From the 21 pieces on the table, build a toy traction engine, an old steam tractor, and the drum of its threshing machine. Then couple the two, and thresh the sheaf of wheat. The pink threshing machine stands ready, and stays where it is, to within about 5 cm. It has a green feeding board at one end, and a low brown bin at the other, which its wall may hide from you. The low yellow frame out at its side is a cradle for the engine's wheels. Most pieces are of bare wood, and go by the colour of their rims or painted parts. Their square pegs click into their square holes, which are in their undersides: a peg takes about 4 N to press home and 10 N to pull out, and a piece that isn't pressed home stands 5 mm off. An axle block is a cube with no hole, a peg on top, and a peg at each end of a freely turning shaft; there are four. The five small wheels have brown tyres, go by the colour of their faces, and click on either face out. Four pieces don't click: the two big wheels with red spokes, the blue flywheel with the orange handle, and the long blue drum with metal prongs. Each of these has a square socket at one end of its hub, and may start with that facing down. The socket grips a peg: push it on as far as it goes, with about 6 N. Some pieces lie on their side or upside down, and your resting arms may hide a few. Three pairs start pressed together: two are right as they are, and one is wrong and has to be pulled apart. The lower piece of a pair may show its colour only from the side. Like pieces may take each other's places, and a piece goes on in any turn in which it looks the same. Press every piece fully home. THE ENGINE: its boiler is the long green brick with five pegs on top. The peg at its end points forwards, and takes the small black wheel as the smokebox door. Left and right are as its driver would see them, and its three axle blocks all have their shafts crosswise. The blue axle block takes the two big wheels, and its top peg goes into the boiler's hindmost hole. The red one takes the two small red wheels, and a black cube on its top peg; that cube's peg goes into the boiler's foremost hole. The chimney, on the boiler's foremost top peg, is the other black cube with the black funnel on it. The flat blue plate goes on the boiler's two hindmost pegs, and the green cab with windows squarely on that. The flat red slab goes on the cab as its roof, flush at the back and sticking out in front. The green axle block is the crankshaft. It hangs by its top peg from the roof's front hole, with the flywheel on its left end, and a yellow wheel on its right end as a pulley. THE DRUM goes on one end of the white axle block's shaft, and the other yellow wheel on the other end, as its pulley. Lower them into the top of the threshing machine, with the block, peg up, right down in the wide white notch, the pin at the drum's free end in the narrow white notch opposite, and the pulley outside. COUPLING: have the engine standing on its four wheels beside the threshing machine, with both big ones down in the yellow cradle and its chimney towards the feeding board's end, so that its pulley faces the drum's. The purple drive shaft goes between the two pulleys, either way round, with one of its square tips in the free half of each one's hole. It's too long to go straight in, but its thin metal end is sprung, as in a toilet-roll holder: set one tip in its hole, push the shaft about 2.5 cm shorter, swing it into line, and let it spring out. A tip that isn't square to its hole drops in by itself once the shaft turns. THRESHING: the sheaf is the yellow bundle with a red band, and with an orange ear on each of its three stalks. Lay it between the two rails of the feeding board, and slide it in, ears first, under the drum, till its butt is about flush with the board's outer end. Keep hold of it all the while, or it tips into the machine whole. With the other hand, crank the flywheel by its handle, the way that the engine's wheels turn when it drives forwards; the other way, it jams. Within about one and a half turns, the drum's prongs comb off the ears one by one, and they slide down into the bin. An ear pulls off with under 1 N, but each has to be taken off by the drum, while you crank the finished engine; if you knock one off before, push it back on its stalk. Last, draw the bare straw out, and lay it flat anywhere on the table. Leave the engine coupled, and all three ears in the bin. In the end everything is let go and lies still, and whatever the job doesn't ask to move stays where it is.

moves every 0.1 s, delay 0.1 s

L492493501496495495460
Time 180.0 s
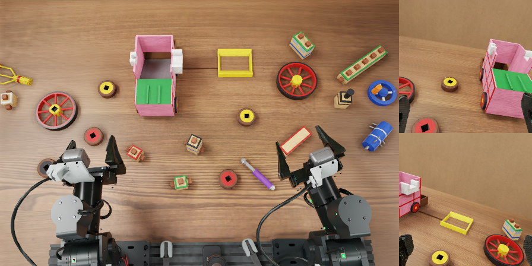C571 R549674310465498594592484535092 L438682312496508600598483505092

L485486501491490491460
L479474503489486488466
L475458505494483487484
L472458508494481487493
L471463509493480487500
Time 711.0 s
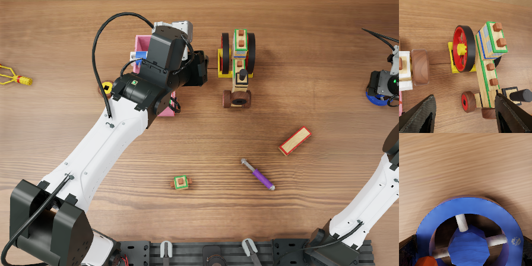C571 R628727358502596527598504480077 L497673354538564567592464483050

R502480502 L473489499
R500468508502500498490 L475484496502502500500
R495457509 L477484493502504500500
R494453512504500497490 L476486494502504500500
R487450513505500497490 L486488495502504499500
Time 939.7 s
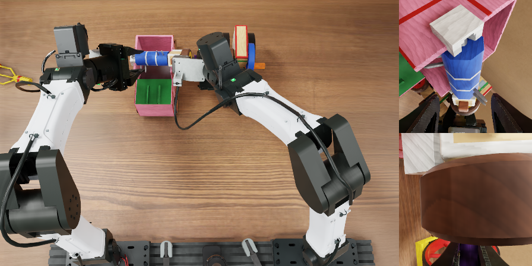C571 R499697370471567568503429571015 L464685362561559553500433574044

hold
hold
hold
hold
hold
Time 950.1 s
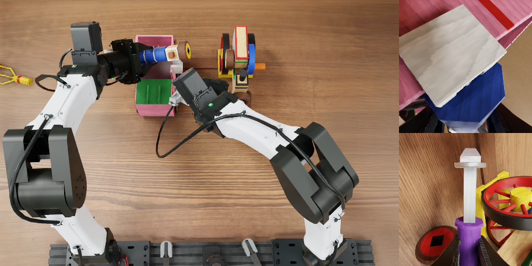C571 R508709353510575565522434572015 L471689369567552553488438577034

R485447504513499512490
R485447503512498512490
R485446501512498512490
R485448503511498512490
R484449507511499512490
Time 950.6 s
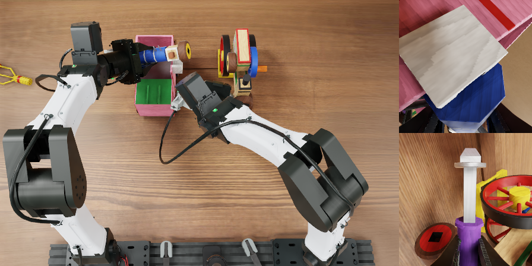C571 R509707350508574567520433572015 L471689369567552552488438577034

R484452509511500512490
R485455509511501512490
R485455509511501512490
R485455509511501512490
R487459509510501511490
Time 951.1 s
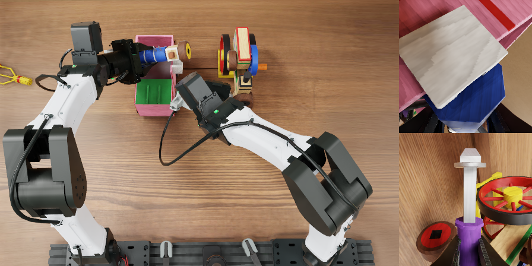C571 R507704350506573568520432571015 L471689369567553552488438577034

R490469508507501509490
R493480507505501506490
R494488505503501503490
R496493503
R498496502
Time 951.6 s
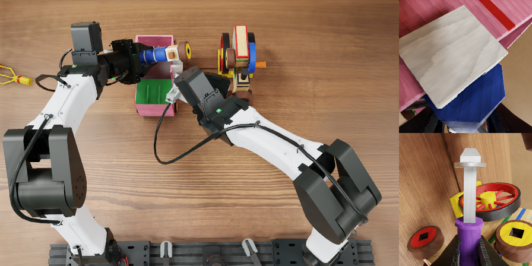C571 R504696352501568573527429565015 L471689369567553552488438577034

hold
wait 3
R502498502500497502490 L501500500499501500490
R502495503500495505490 L501500500498501500490
R500494502500492507490 L501500500497502501490
R502496500499491507490 L500498502496501500490
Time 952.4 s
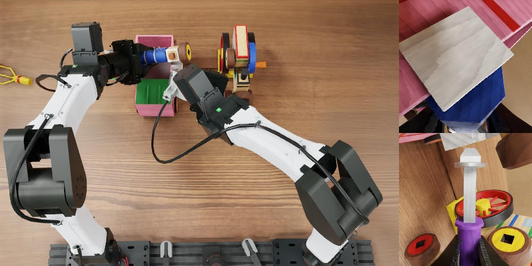C571 R502692353496566575529429564015 L471690369567553552489438578034

R504503498498490505490 L500498502495501500490
R504508497497489504490 L500498502495501499490
R503508496497488504490 L500498502495501499490
R503506496497488505490 L500498502495501499490
R502505496497488505490 L500498502495501499490
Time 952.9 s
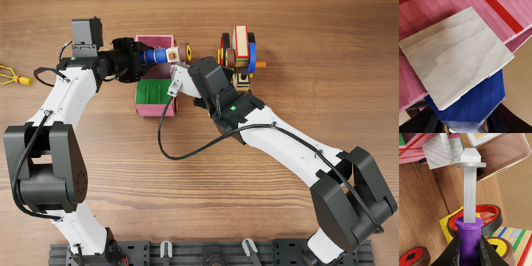C571 R501688355481563576530430565015 L471690369567557547491443582034

R501506496497488505490 L500498502495501499490
R501506495497489505490 L500498501495501499490
R501507495497489505490 L501498501495501499490
R501506495497489506490 L501498502495501499490
R501506495498488506490 L501498502495501499490
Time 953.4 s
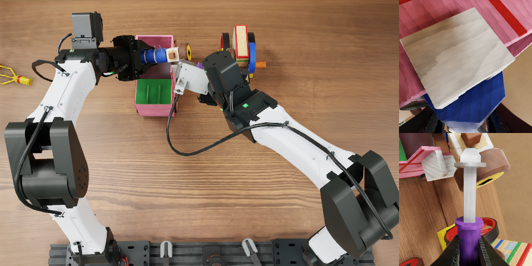C571 R500685356468560573529433568015 L471690369567561543493448585034

R501506495498488506490 L501498502495501499490
R500506494497488505490 L501498501495501499490
R500506494497488505490 L501498501495501499490
R500505494498489506490 L501498502496501499490
R501506494498491504490 L501497502496501499490
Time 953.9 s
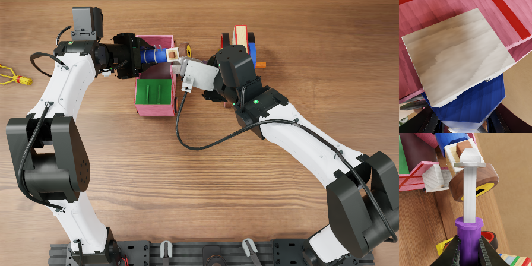C571 R499682357455556569528435571015 L471690369567564538495453588034

R502510492498494501490 L501498502495501499490
R502512493498495500490 L501497502495501499490
R504512494498497499490 L501497502496501499490
R504512494498497499490 L501498502496501499490
R505512494498498499490 L501498502496501499490
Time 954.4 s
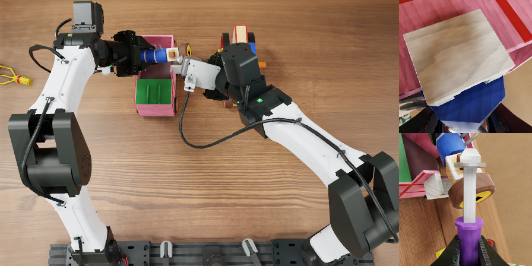C571 R499681357450554567526436572015 L471691369567566533496459591034

R504509496 L501497502496501499490
R503504498 L502498502496501499490
L502498502496501499490
L502498502495501499490
L502498502495501499490
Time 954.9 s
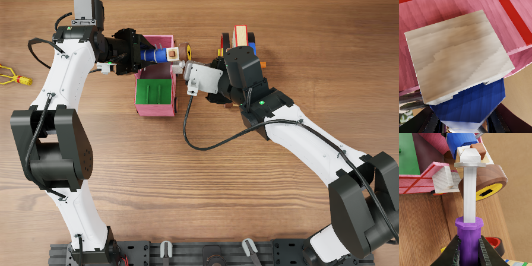C571 R500684355449556565525437573015 L471691369568568528497464593034

L502498501496501499490
L502498501496501499490
L502498501495501500490
L502498501495501500490
L502498501496501500490
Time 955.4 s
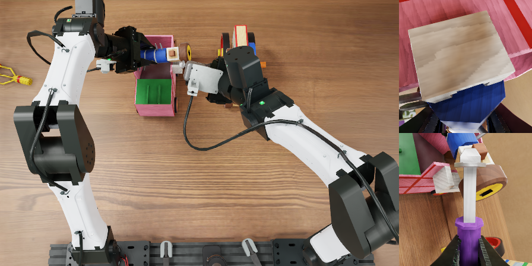C571 R500684355449556565525437573015 L471691368568570523499470595034

L502498501496501500490
L502499502496501500490
L502499502496501500490
L501499502496501501490
L501499502496501501490
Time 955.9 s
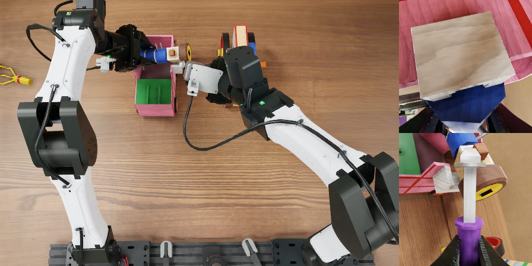C571 R500684355449556565525437573015 L471691368568571518500475597034

L501499502496501501490
L501499502496501501490
L501499502496501501490
L501499502497500501490
L501499502497500501490
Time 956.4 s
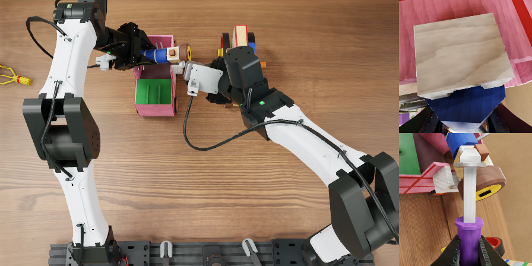C571 R500684355449556565525437573015 L471691368567573512502482598034

L501499501497500501490
L501499501497501501490
L501499501497501501490
L500499501497501501490
L500499501497500500490
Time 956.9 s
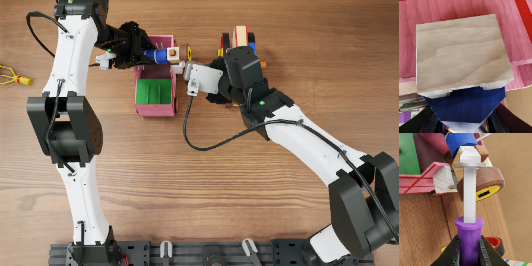C571 R500684355449556565525437573015 L471691368566574508503486599034

L501499501497500500490
L501499501497500500490
L501499501497500501490
hold
hold
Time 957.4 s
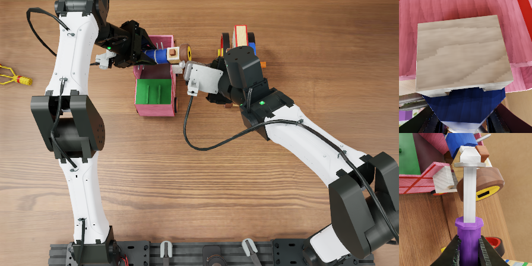C571 R500684355449556565525437573015 L471692368566575505504490599034

hold
hold
hold
hold
L501498501
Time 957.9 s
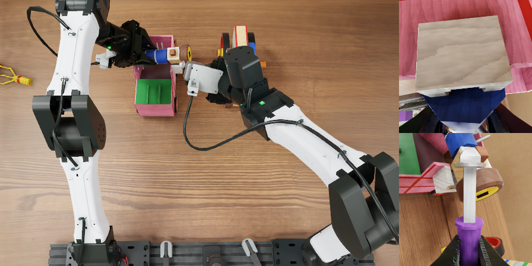C571 R500684355449556565525437573015 L471692368565576504504490599034

L501498501
L501498501
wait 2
L501500500499500501490
L501501500499500502490
L501501500500499504490
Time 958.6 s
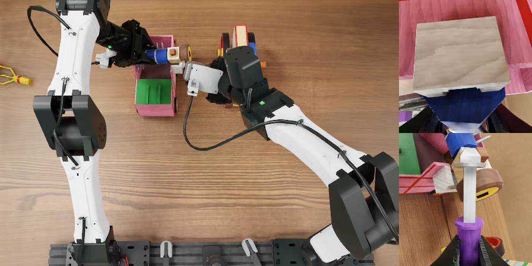C571 R500684355449556565525437573015 L471692368565576504504491600034

L501501501500499504490
L501502499500499505490
L501502500500499506490
L501502500500499506490
L501502500501499506490
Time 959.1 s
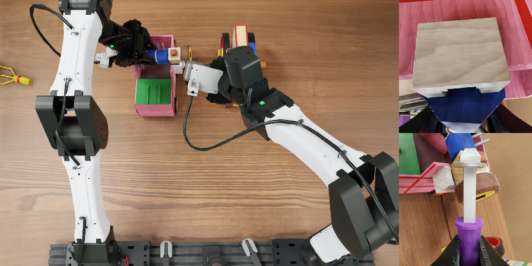C571 R500684355449556565525437573015 L471693368561579504503492600034

L501502500501499506490
L500502499501499506490
L501501499501500505490
L501501499501500504490
hold
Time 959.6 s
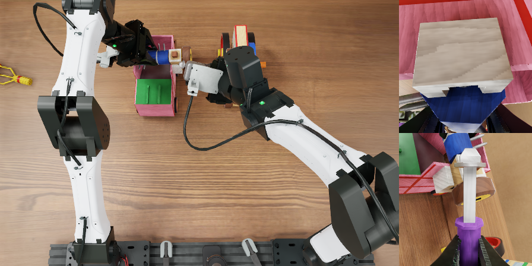C571 R500684355449556565525437573015 L472693368557582504503493600034

hold
hold
L500499500500501501490
L499499499500502499490
L499499500501503500490
L500500499501504500490
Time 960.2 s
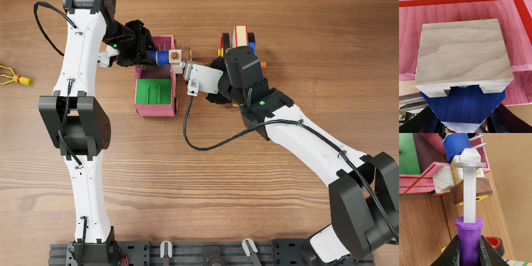C571 R500684355449556565525437573015 L471694368556583503504493600034

L501500499501504500490
L501500500501503501490
L501500501502502502490
L501500502502502502490
L500501501502501503490
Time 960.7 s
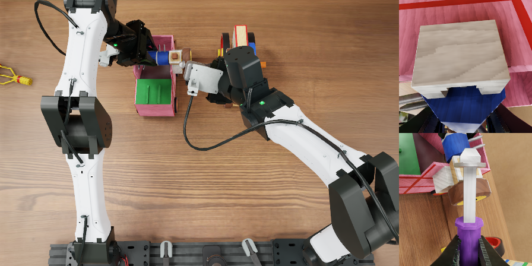C571 R500684355449556565525437573015 L471694368555584502505494600034

L500501501502501503490
L501501501501500503490
L501502501501499504490
L501502502502499504490
L501503502501498505490
L501503502501498505490
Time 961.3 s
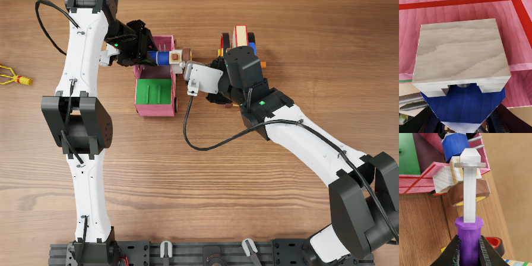C571 R500684355449556565525437573015 L471694368553585503505493600034

L501504502501498505490
L501504502501498504490
L501504502501498504490
L501504502501498503490
L501504502500498503490
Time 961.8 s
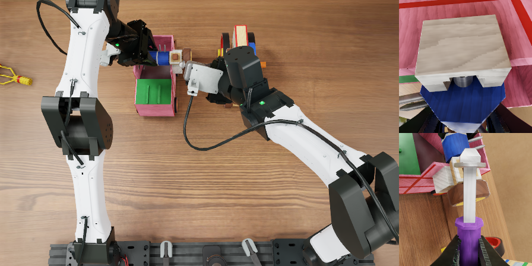C571 R500684355449556565525437573015 L471694368552586504505493600034

L501504502500498503490
L501504503500498503490
L501504502500498503490
L501504503500498503490
L501504502500498503490
L501504503500498503490
L501504502500498503490
L501504503500498503490
L500504502500498503490
L500503502501500500490
L499501502501501498490
L499502502502501498490
L499502503503501499490
L500502502504501499490
L500502501504501499490
L499502501504500499490
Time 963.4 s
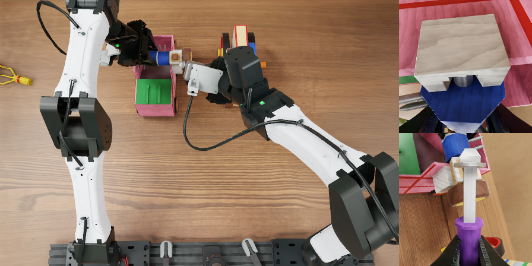C571 R500684355449556565525437573015 L471694368552586505505491599034

L499502501504500499490
L499502501504500499490
L499502501504500499490
L500502501504500499490
L500502501505500499490
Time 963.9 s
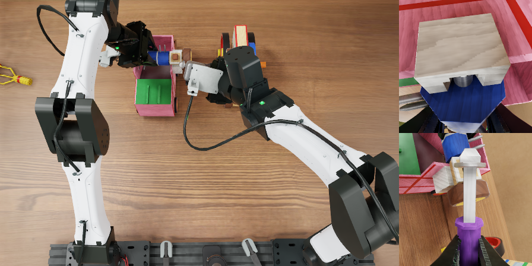C571 R500684355449556565525437573015 L471694368552585509505487599034

L500502501505500499490
L499502501505500499490
L499502501504500499490
L499502501505500499490
L499502501505500499490
